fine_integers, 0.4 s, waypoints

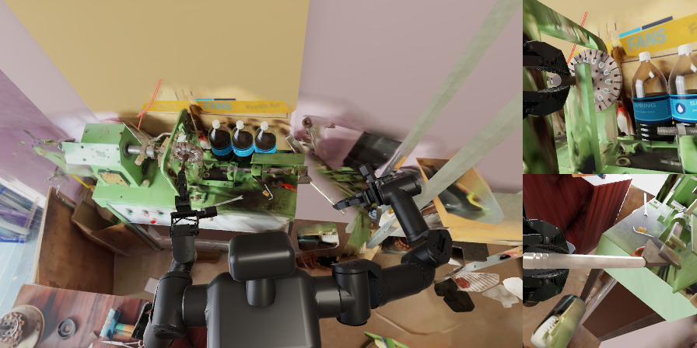R 411 -339 193, 7 70 -71, 51 -63 -58, 24. L 551 298 328, 100 8 3, 2 11 -99, 16. Camera -102 -10 1449, 48 -1 -87, -7 -100 -2
41075,-33943,19306,-23059,-5959,-3425,2389,55104,29798,32845,-11475,11787,-10776,1599

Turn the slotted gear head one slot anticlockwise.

41400,-33964,19214,-23109,-5975,-3507,1882,55071,29920,32876,-13383,11109,-12009,0
